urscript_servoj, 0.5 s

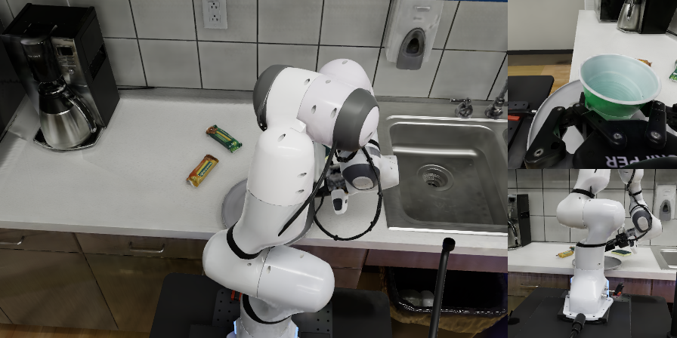R joints -15 16 -15 -141 58 97 15, 376 19 84, 3 92 -39, 100 -2 3, 78. Camera -498 -28 1121, 68 7 -73, 10 -100 0
servoj([-0.2615, 0.2815, -0.2625, -2.4598, 1.0127, 1.7006, 0.2587])
rq_move(29)

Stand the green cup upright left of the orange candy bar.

servoj([-0.2687, 0.1902, -0.2736, -2.4751, 0.9615, 1.6508, 0.3482])
rq_move(28)
